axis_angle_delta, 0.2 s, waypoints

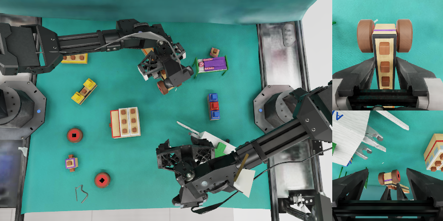R -118 -89 155, 45 4 -89, -12 99 -2, 65. L 125 -40 83, -14 -10 -99, -52 85 -2, 31. Camera -145 -12 826, 18 -5 -98, 0 -100 5

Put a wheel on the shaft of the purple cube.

right position: 0.0 0.0 0.0; rotation: 0.18 -0.30 0.94 0.1; gripper: 6.5
left position: -0.5 0.4 -1.7; rotation: 0.70 -0.14 -0.70 2.1; gripper: 0.0
